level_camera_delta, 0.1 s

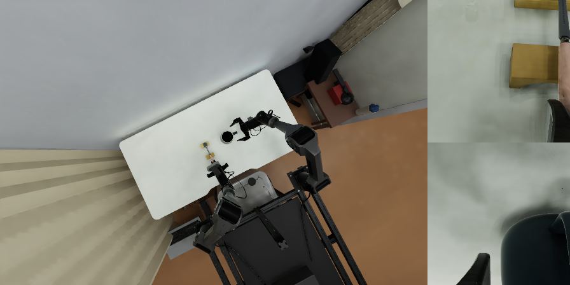R 143 990 122, -58 76 -29, 44 0 -90, 99. L 0 995 -72, -35 70 62, 86 -3 51, 12. Camera 1048, 0 100 6, 100 0 0

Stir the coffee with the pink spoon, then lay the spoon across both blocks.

R500500500500500500501 L512465512502494485488
